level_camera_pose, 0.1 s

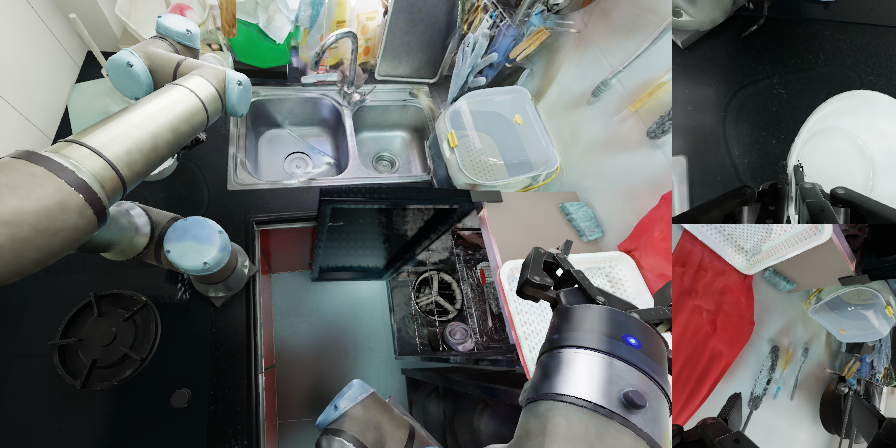R 333 293 88, 67 33 66, -74 32 59, 87. L -342 703 477, -29 92 -27, -96 -29 3, 6. Camera 1373, 10 92 39, 99 -10 0
R583573272567533566426532559087 L415676369471592473404471503006

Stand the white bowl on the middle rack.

R583573272567533566426532559088 L415675369471592473404471503000
